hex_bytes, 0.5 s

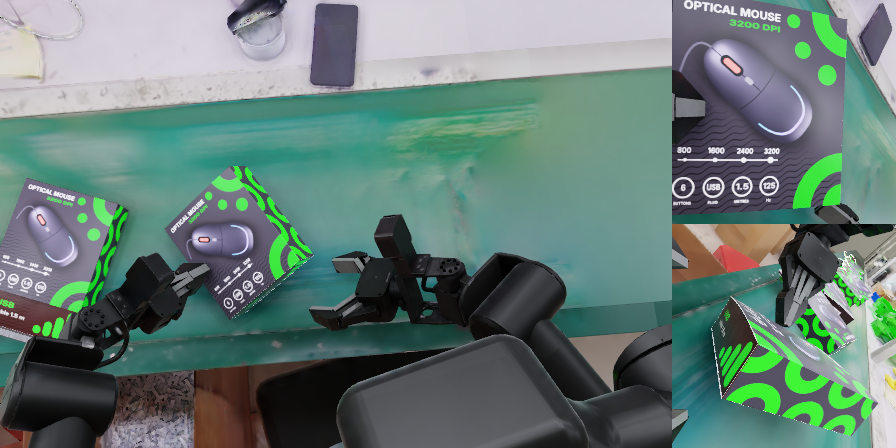R -23 993 80, -90 44 5, 31 56 77, 95. L -214 1007 104, 55 70 45, 63 1 -77, 0. Camera 1080, 0 98 18, 100 0 0

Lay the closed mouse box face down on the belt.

8B384A7CA7C8A6CB801A2800800800800800800FFF
